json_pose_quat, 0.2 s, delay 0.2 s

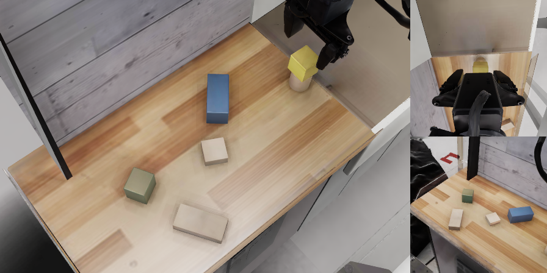R 289 -194 83, 2 -1 -100, -100 9 -2, 49. Camera 94 157 568, 34 -31 -89, -67 -75 1
{"arm": {"position": [0.289, -0.194, 0.083], "rotation": [0.004, -0.674, 0.739, -0.008], "gripper": 0.049}}

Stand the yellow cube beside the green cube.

{"arm": {"position": [0.284, -0.187, 0.053], "rotation": [0.000, -0.679, 0.734, -0.003], "gripper": 0.051}}
